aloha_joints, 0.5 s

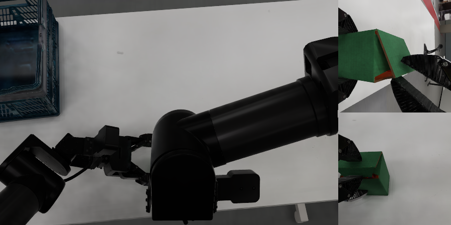R joints -81 -12 107 -106 66 -70 71, 358 -22 145, 49 -5 -87, -86 9 -50, 25. L joints -37 24 -71 -44 29 -30 -55, 384 -12 44, -8 -92 -39, -100 9 0, 65. Camera 146 19 905, 39 -4 -92, -11 -99 0
[-0.638, 0.414, -1.233, -0.772, 0.507, -0.530, -0.962, 0.64, -1.417, -0.216, 1.866, -1.856, 1.155, -1.222, 1.237, 0.24]

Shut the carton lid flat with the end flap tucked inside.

[-0.638, 0.414, -1.233, -0.771, 0.507, -0.530, -0.962, 0.49, -1.403, -0.214, 1.871, -1.846, 1.182, -1.220, 1.226, 0.24]
